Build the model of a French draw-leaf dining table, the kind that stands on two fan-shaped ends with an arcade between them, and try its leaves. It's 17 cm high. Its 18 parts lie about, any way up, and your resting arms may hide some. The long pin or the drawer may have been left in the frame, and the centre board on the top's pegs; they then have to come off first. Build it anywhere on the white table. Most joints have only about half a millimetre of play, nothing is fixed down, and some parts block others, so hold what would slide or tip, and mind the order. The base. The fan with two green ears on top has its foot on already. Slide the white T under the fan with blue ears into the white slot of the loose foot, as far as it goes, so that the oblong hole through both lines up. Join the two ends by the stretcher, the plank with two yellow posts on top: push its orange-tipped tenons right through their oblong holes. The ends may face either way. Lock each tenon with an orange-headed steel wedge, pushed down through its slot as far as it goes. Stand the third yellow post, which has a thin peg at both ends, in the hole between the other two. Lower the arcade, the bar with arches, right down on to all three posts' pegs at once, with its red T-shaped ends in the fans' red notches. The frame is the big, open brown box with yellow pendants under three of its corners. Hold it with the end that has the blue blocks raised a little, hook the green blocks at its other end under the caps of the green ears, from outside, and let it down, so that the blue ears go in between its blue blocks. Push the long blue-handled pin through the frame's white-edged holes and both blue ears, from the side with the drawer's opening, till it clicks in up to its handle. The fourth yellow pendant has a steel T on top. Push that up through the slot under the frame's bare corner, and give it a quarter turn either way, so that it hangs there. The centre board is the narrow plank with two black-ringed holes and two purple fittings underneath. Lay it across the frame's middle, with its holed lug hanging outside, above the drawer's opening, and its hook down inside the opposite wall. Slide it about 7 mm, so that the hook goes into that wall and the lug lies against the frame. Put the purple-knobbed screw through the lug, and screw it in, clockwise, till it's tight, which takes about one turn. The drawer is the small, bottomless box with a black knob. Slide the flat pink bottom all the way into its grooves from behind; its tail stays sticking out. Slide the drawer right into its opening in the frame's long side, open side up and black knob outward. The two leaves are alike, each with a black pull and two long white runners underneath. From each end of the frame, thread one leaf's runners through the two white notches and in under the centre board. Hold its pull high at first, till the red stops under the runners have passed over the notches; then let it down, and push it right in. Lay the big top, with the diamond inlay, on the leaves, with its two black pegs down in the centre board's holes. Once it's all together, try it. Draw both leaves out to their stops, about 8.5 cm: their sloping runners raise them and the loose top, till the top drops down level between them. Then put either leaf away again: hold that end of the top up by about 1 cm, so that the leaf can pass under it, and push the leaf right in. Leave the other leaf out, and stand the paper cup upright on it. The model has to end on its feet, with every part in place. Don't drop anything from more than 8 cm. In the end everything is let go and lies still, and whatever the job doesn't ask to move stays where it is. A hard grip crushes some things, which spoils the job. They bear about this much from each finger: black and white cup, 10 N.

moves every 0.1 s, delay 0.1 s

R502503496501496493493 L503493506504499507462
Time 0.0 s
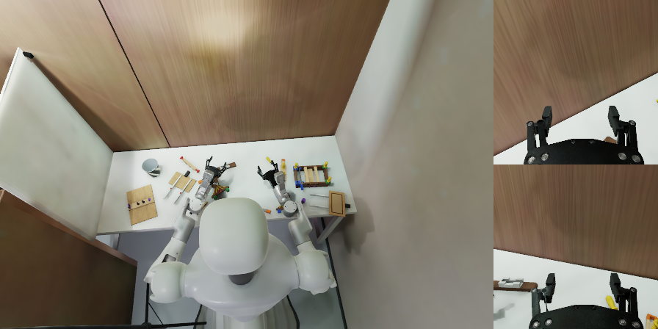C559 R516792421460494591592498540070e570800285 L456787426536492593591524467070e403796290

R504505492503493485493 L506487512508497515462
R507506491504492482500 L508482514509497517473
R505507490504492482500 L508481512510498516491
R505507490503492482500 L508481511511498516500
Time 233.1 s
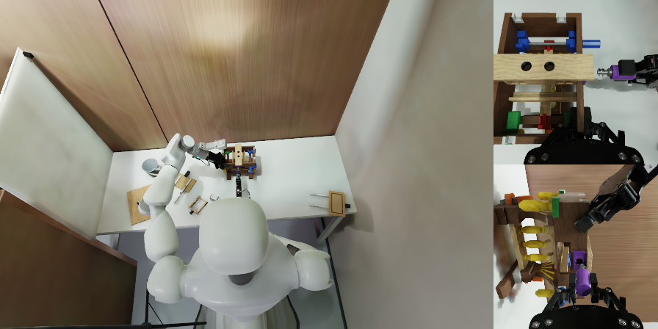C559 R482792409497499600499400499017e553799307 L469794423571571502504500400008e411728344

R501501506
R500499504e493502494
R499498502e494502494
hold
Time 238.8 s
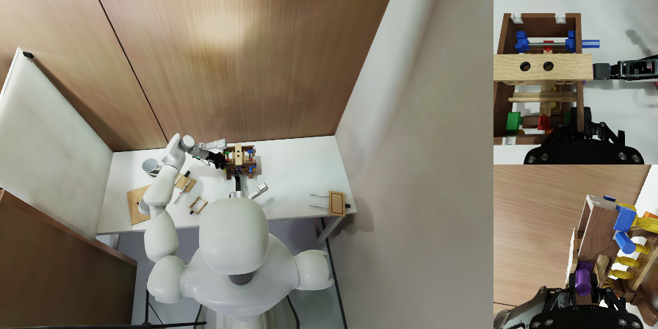C559 R482793417495499600522598502018e533802288 L469794423571570502504500400008e411728344

R500500500500500522500e503500503 Le502501501
R500500500499500506500e507501506 Le502501501
R500500500500499522500
R500500500500500522500e499500500 Le502502501
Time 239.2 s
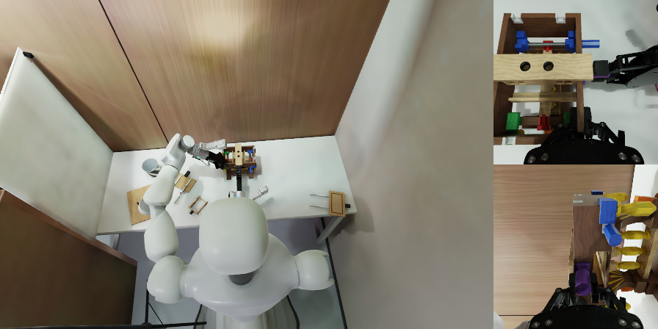C559 R482793417495499600493600500018e534802289 L469794423571570502504500400008e411728344

R500501499499501507500e508501507 Le502502501
R499500501500499522500
R499500501500499522500e497500497 Le502501501
R501501499499501507500e506501505 Le502501501
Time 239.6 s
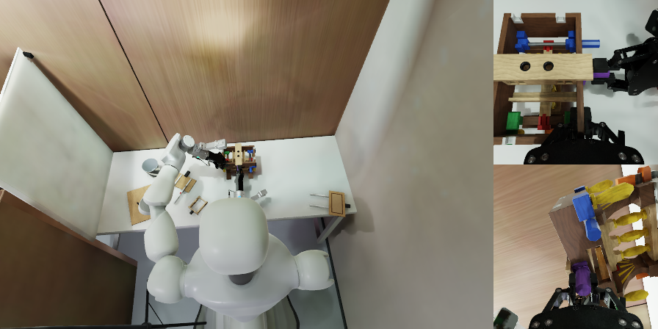C559 R482793417495499600464593499018e533802288 L469794423571571502504500400008e411728344

R500500500500500522500
R500500500500500522500e496500496 Le502501501
R501501499499501507500e506501504 Le502502501
Re513502508 Le502502501
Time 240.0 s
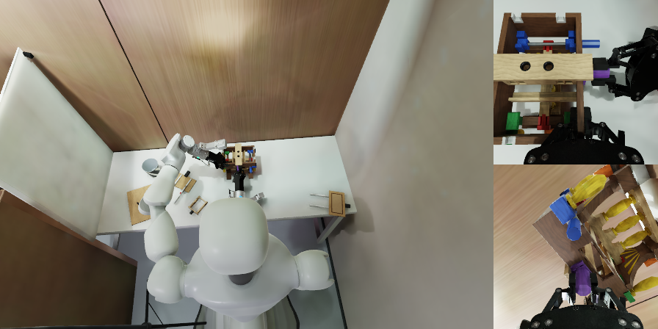C559 R482793417496500600444583498018e532802288 L469794423571571502504500400008e411728344

R500500500500500522500
R500500500500499522500
R502501499500500508500e498500497
hold
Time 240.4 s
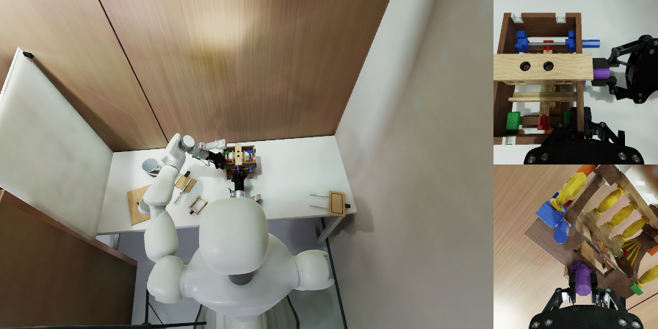C559 R482793417495499600429571497018e532801287 L469794423571571502504500400008e411728344

hold
hold
hold
R500501500500500500514
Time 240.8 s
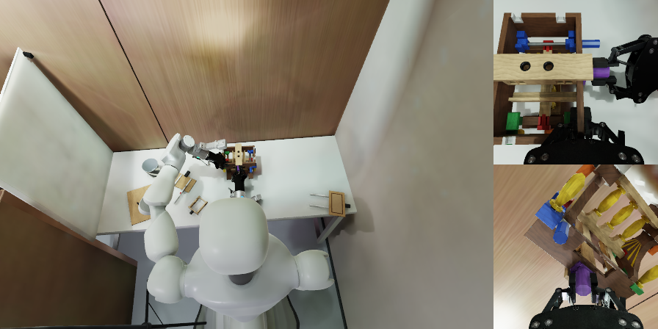C559 R482793417495499600429570497018e532802287 L469794423571571502504500400008e411728344

R500501500500500500509
R500500500500500500505
hold
hold
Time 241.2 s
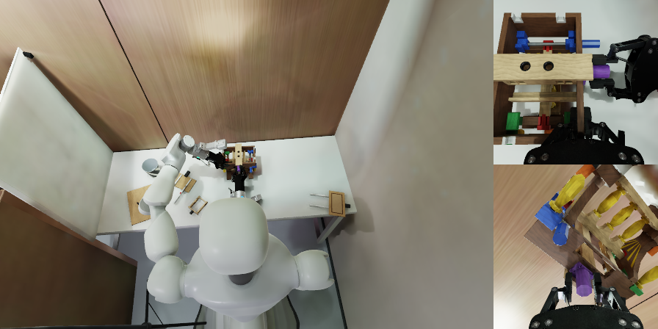C559 R483793417495499600429570497027e533802287 L469794422571571502503500400008e411728344

hold
R499500500500500477500
R499500500500501455500
R498496500502500448500
R497496500502498448500e547489550
R497497501501498447500e543483551
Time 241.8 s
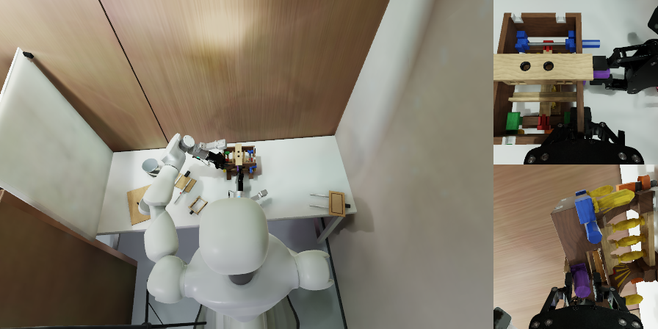C559 R483794417497501600473596499027e543802297 L469794422571571502503500400008e411728344

R498495501502499447500
R498496500502500446500
R500497501502500443500
R501497501502500445500e510490514
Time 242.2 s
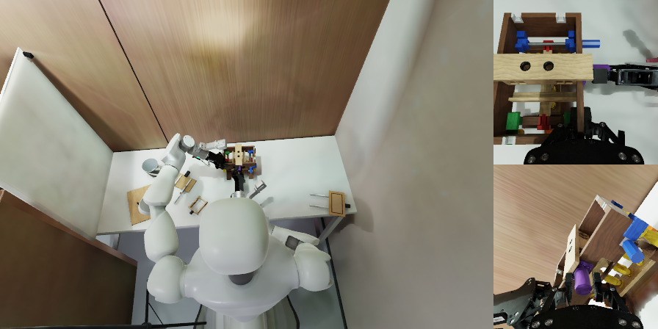C559 R482794417495501600557582502027e556794317 L469794422571571502503500400008e411728344

R501497500502500448500e507494507
R501499499501501449500
R501497500501500449500
R500496500502500471495e503497504
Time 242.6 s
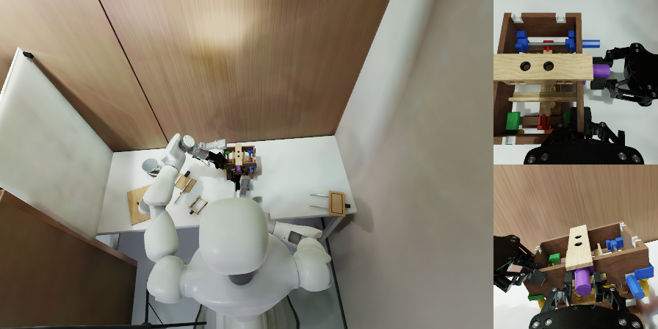C559 R482794417496501600597525504027e560790322 L469794422571571502503500400008e411728344

R500496500502500494495e499504495
R500503499499500500494
R500501500499500500494
R499501499500500500494
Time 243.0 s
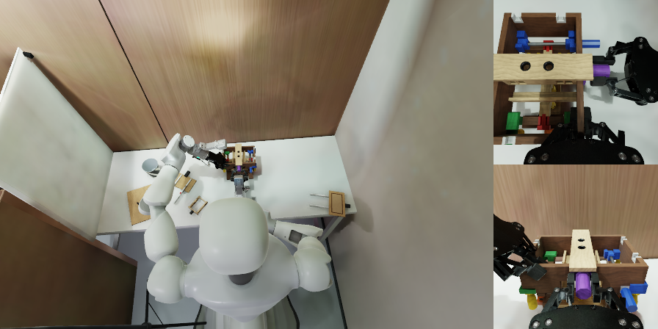C559 R483793417496499600600500504020e560789323 L469794422571571502504500400008e411728344

R500501499500500500494
R500501499500500500494
R499501500500500500495
R499500500500500500495
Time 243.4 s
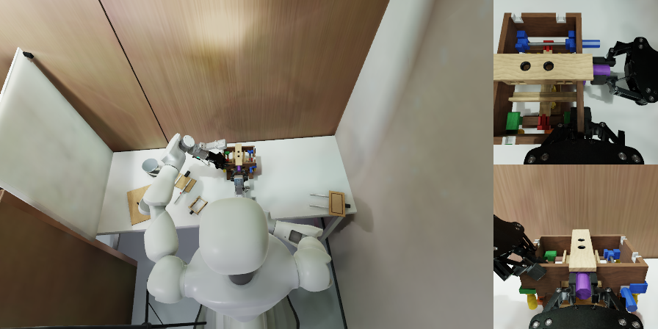C559 R483793417496499600600500504018e560790323 L469794422571571502504500400008e411728344

R500500500500500522507
R500500500499500545500
R500501499499500552500e484520470
R500501499499500552500e481520469
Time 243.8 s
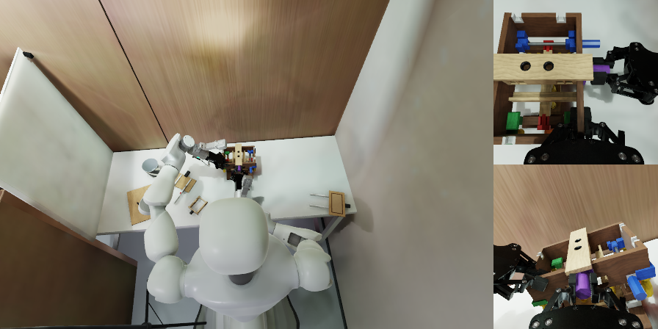C559 R483792418496499600591542504018e558793318 L469794423571571502504500400008e411728344

R500502499499500552500
R499502499499500552507
R499501499499500551500
R499501500499500551500
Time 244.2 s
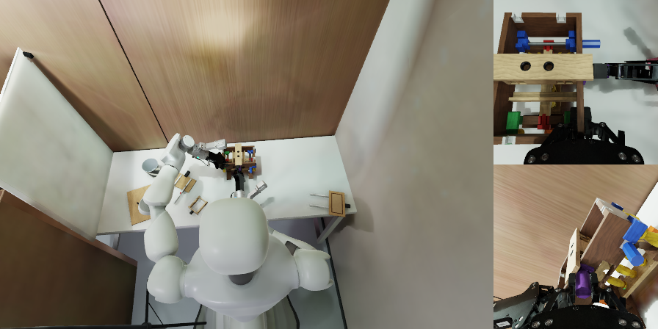C559 R483793417495499600534594502019e551799307 L469794423571571502504500400008e411728344

R500500500499500552500
R501500499499500553500
R502500499499501553500
R503501500499501553500
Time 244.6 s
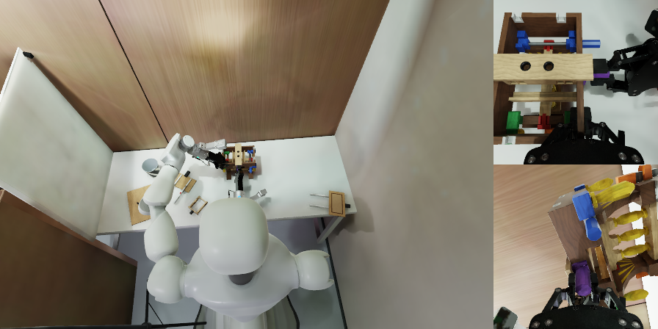C559 R482793417494499600459591499019e540802294 L469794423571571502504500400008e411728344

R504502500499501530500e486499489
R504503500498501507500e502500502
R502502501
R502502501
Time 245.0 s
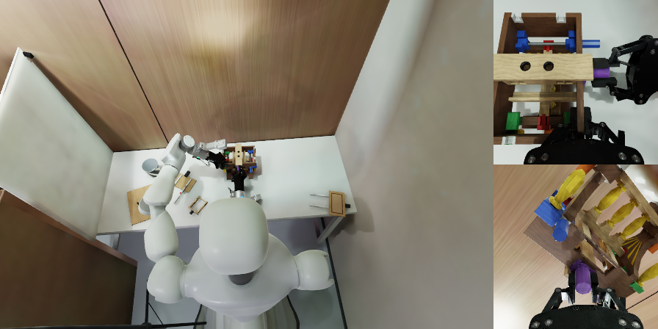C559 R482792417495499600429570497019e533802288 L469794422571571502504500400008e411728344

R502502501
R502502501
R502502501
R502502501
R501502501
R501502500
R501502500
R501502500
R501502500
R501502500500501500514 L499500500500500500517
R501502500500501500511 L499500500500500500517
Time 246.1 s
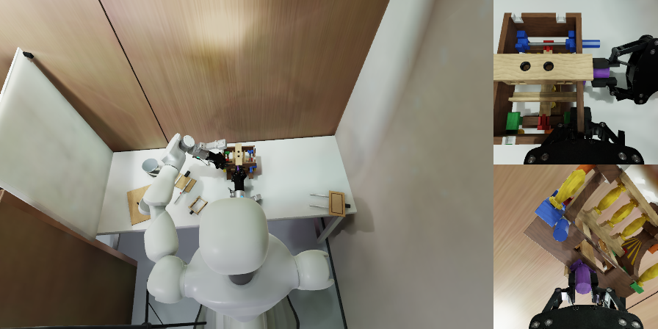C559 R482793417495500600429571497021e533802288 L469794422571571502504500400009e411728344

R498498500501500501506 L500500501500500500513
R497496499
R499498499
L501501499
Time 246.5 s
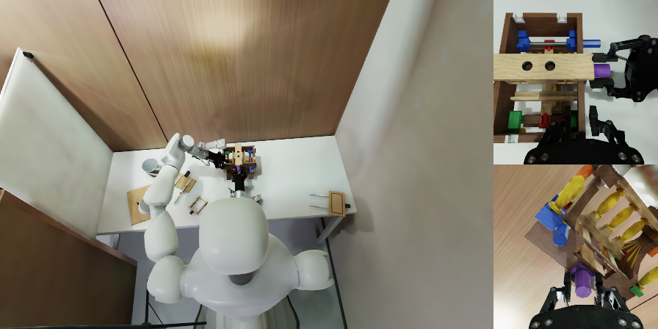C559 R483793417496500600429570497030e533802288 L468793423571571502504500400023e411728344

hold
R498498498 L500500500
R498497495500499500500 L498498500
R498498491e511502499 L494494500
R500500489e513502498 L491491500
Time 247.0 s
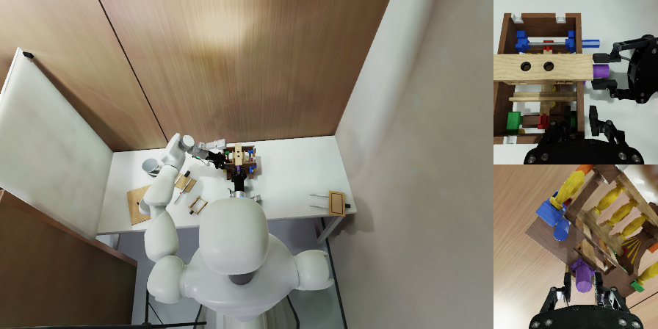C559 R482792416495499600429570497030e533802287 L469794423571571502503499400023e411728344

R500500490 L490489501
R500500492 L491491501
R500501493 L492493501
R501500494 L492493501
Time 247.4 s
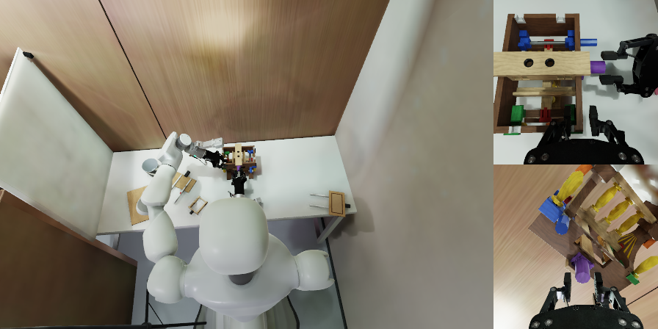C559 R482792412495499600429570497030e536802286 L466790422571570502503499400023e409726344

R501500496e509501503 L494495501e498497499
R501500496 L495495501
R500498498e507501504 L496497500e499499500
R500499497 L495495501
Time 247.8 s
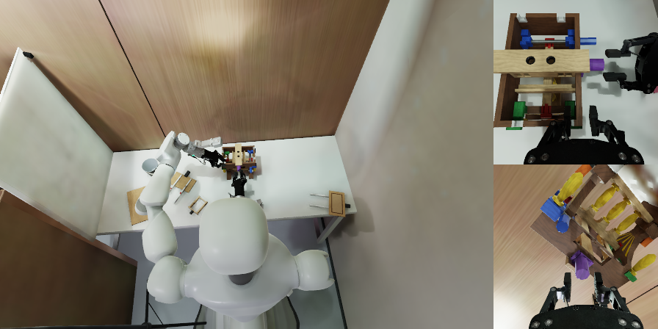C559 R482793410495500600429570497030e539803286 L464789422571570502503499400023e409725343

R500499498e505500502 L495496501e499499500
L496497501
L497498501
L497498501
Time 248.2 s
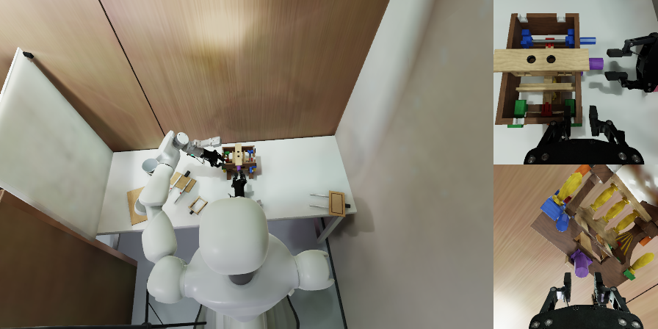C559 R482793409495500600429570497030e540803287 L463788422571570502503499400023e408725343

L498498501
L498498501
hold
hold
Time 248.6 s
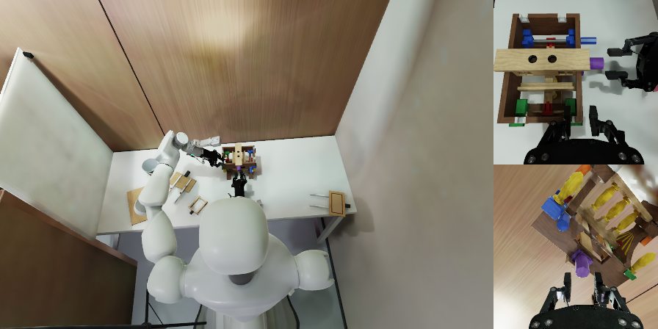C559 R482793410495499600429570497030e540803287 L463788422571570502503500400023e408724343

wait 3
R496489497507496499539 L495496495504505502540
R491477495515492498539 L491491490508510504540
R491474495517490497527 L489491489510513504535
R491475495516490497508e513500502 L489496487511515505517
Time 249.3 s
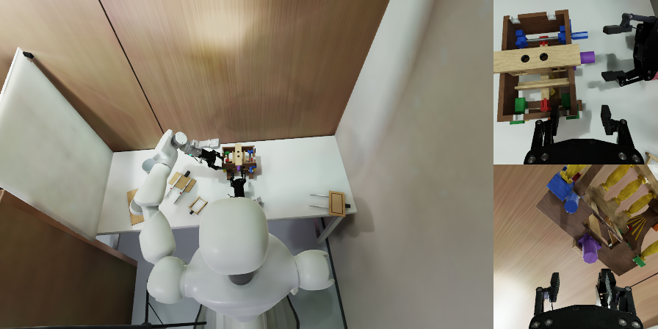C559 R480787408489488599429571500060e544803287 L461786420569573501496505400053e406722342

R491476492517491496500e510500501 L488501486511515505507
R491480490516491496500 L489500486512515505500
R491481488516491496500 L488502486512515505500
R490478487516491496500 L489503485511515505500
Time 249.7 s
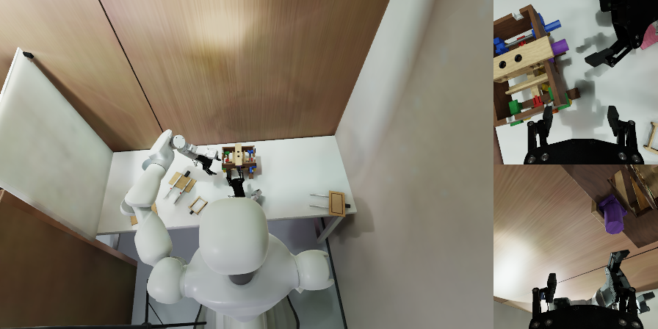C559 R476775404472462589431572509068e550803290 L455786414561579499470521407069e400716338

R489481485516490496500 L489505485511515505500
R489482483517490496500 L489506486511515504500
R489485482516491495500 L489507486511515504500e482497489
R488485481516490495500 L488508485511515505500e480499488
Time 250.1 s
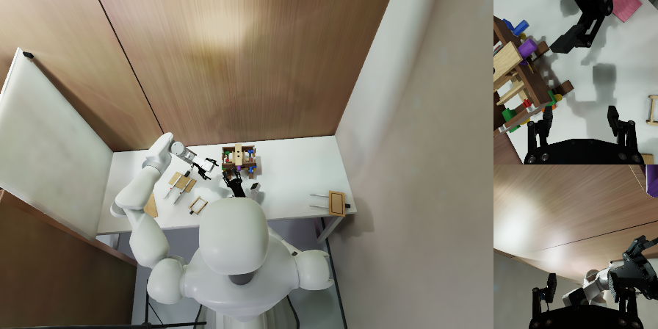C559 R472767397459444572432571517068e557802295 L450789408554584499448532421069e395711334

R488487480516490495500 L492506485511515504500
R488489479516491494500e507496512 L492507485511515504500
R487491477516490494500e505496512 L490508485511515504500
R488492478516490495500 L489508484511515504500e479504485
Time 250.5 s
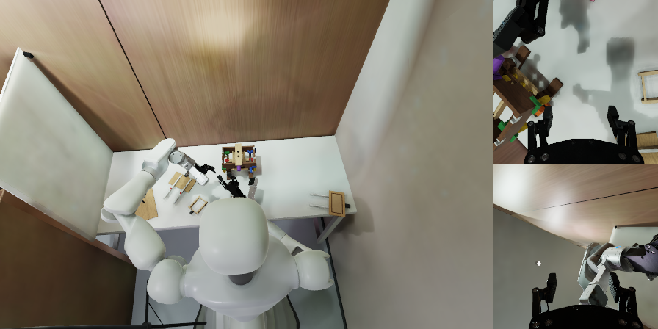C559 R467761387446432550433571524068e561800301 L445793402547588503430539440069e388710329

R488495477516491494500 L490507484511515505500e478507484
R488497476516491493500 L492508484511515504500
R488499475516490493500 L492509484511515504500
R488500475516490493500 L491507485511515504500
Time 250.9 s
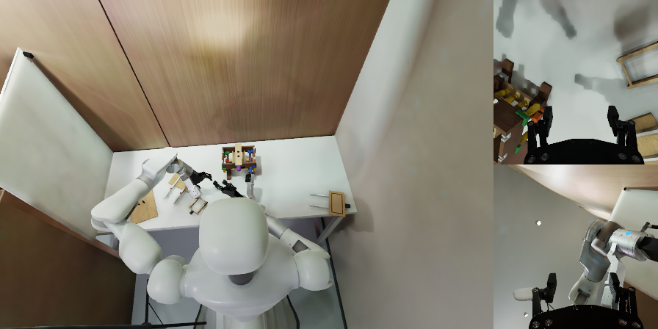C559 R462758377436427524435569532068e563797308 L439797396539592508415539464069e381712322

R489503475516491492500 L492507484511515504500
R490505476515491492500 L491507484510515504500
R491507476515491492500 L491507484510516504500
R491509476516491492500 L491507485511515504500
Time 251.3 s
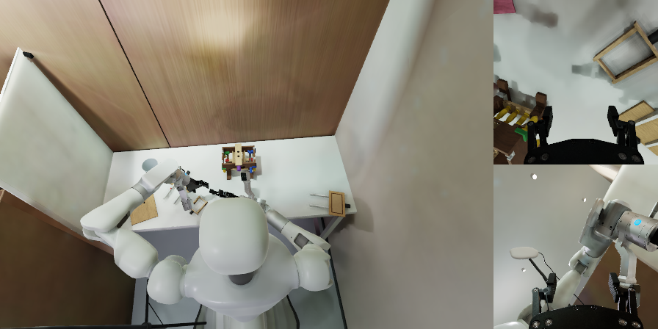C559 R458759366427432498436567539068e565793315 L435801390534593515407535490069e374714315

R493511477516491491500 L491509483511515504500
R493511478515491491500 L491511482510515504500
R496507488508495494500 L496507488505509502500
R497508490507496495500 L497507490504507501500
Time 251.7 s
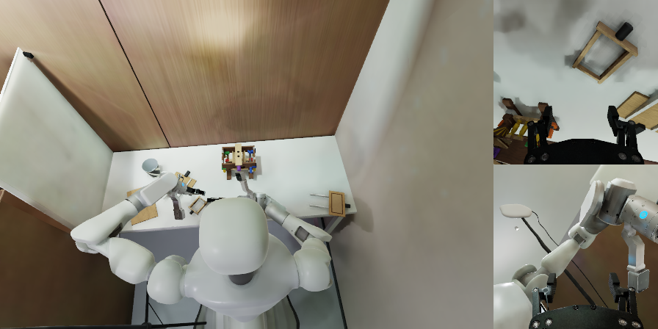C559 R456763356422442475438564545068e566789322 L430804385531592523405528515069e368718306

R498512487509495494500 L495508491506509502500
R498510488509495494500 L495510488505509502500
R499506493506497496500 L498506492503506501500
R499506495505498496500 L498505493502504501500
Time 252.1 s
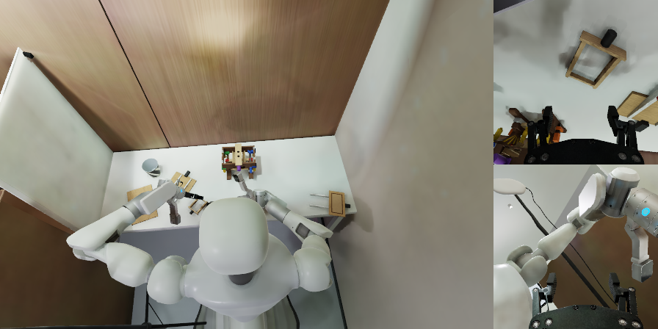C559 R455766352421451464439563548068e567786325 L428807382530591527407523528069e365721302

R499507494505497496500 L498506493503505502500
R499506494505497497500 L498507492503505501500
R499506495504498497500 L498506493502504501500
R499506494504498497500 L497506494502504501500
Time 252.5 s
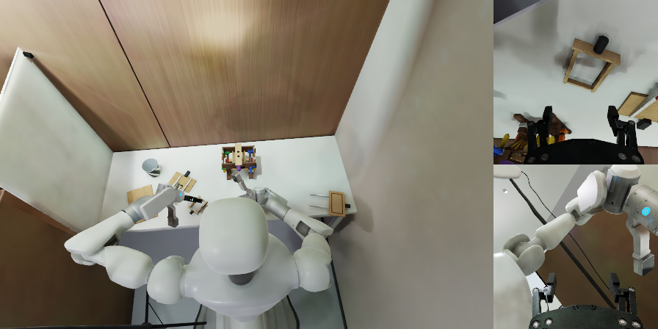C559 R455768349420457458440562551068e568784327 L427808380530591530408518535069e364722299

R499506494505498496500 L498506494503505501500
R499505495504498497500 L498506494502503501500
R499503498 L501503496
L501501498
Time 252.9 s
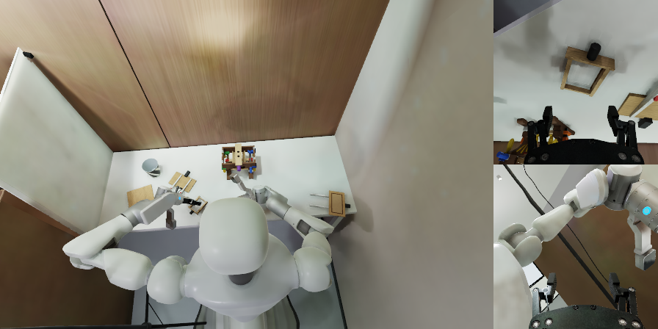C559 R455770347420463453441561552068e568783328 L425810378529590532410515540069e363723296

L501501499
L501501499
L501501499
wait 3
R501509494506497495500 L496508494505507502500
R501518488512494491500 L490515488510513504500
R502520488515493490500 L488520482509513505500
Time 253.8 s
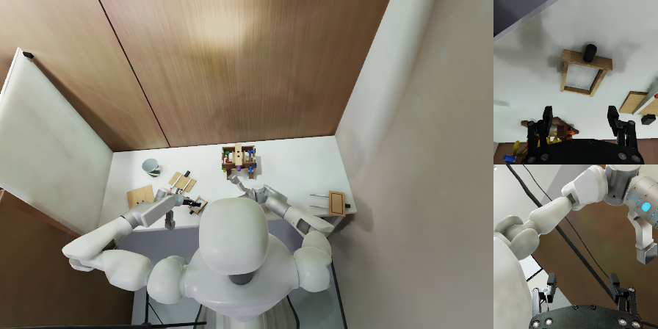C559 R455773345420470448442561554068e568781330 L424812377529589535413510548069e362724294

R503521487515493489500 L489519484509513504500
R505522491515494488500 L494511490505507502500
R506523493514494488500 L497504494
R507523494514494488500e506476516
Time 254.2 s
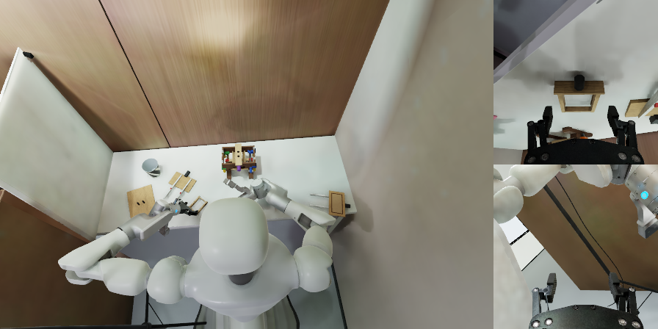C559 R456783340423495437446557562068e570775335 L421818372530587539420500560069e360728286

R507523494515494488500e506474516
R509523499515495487500
R510523501514496487500
R511523503514496487500
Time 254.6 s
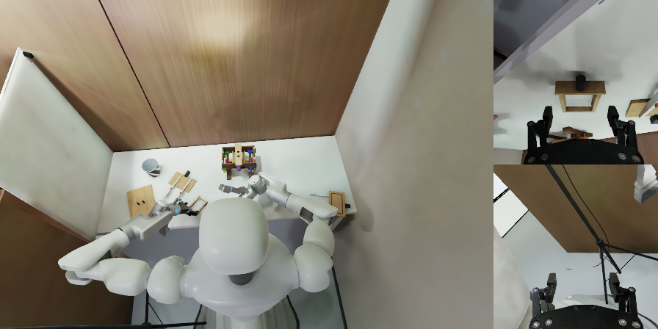C559 R459793339430522432450552569068e571766341 L421818372530587539420500560069e360728286

R511523503515496487500
R511522506515497487500e503474511
R512521508514498487500e503472511
R514520510514498487500
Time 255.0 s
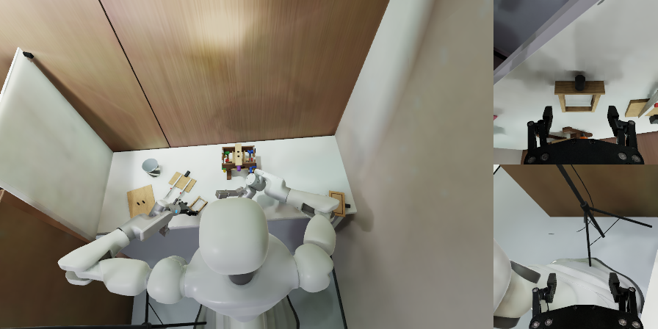C559 R464803341440549437455545577068e572758345 L421818372530587540420500560069e360728286

R514520510514498486500 Le500505499
R513517512514499486500 Le500505499
R512514513514499487500 L500502499
R512513515514499487500
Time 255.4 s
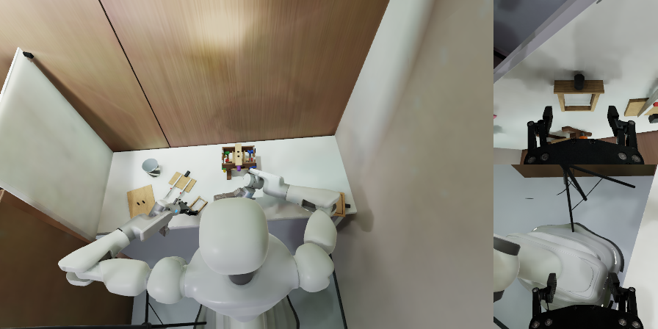C559 R470811346453572449462536585068e571750348 L421817372530587540420500560069e360729285

R512513515514499486500e491476509
R512511516514500486500e490476508
R512508517514500486500
R512507518514501487500
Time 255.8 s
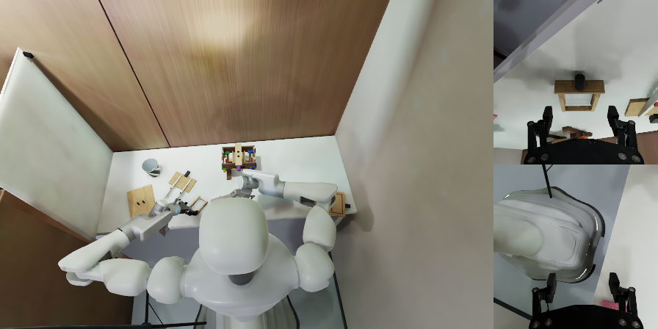C559 R475816353470589466468524592068e568742351 L421817372530587540420500560069e360729285

R512506518514501487500
R507503510508500492500
R505500509507501494500
R508500512508502492500
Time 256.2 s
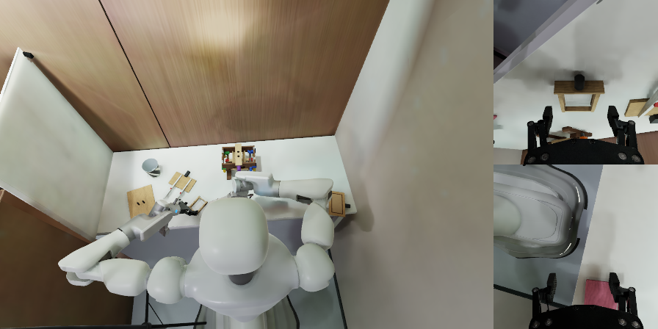C559 R479818359483597482473513595068e564736352 L421817372530587540420500560069e360729285

R506499511508501492500e489484503
R503499506505501496500e493486502
R503499505503501497500
R505500505504501496500
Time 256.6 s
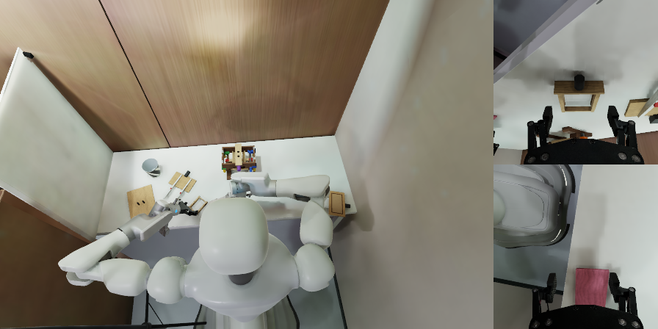C559 R481818363491599491476507597068e561732353 L421817372530587540420500560069e360729285

R504500506504501496500
R504500506504500496500
R504499507505501496500e491487501
R503499507505501496500e491486501
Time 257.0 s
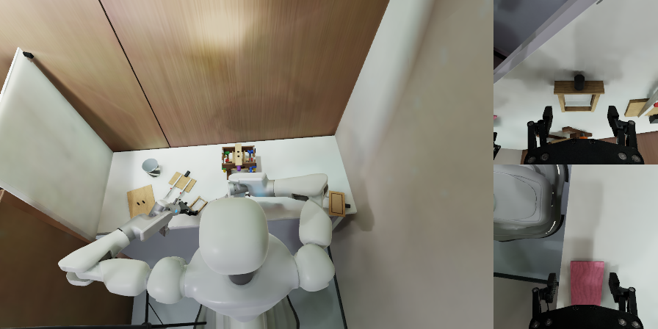C559 R483818366497600497478502597068e559729354 L421817372530587540420500560069e360729285

R502499503502500497500
hold
hold
hold
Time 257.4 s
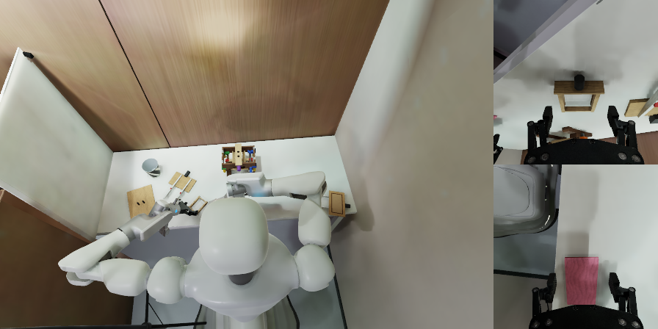C559 R484818367500600500478500598068e556727354 L421817372530587540420500560069e360729286

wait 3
R501512500 L504510504
R501524501 L508521509
R501526499 L509522508
R500521499 L507518505
R500513500e495499501 L504511503
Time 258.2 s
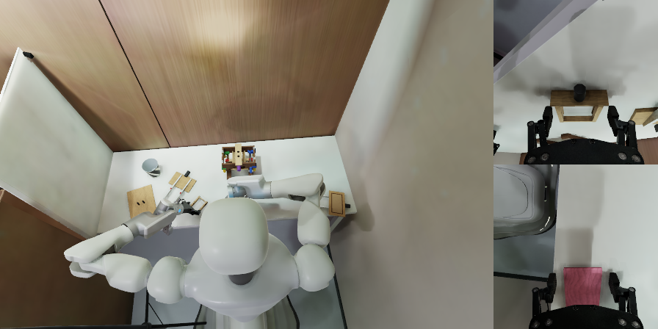C559 R484825367500600500478500598068e556731354 L423824376530587540420500560069e361729292

R501507500e495494501 L502506501
R501501502501500500460 L501502501500500500460
R500501501501500500460 L502501501500500500460
R500501500500500500460 L501501500500500500460
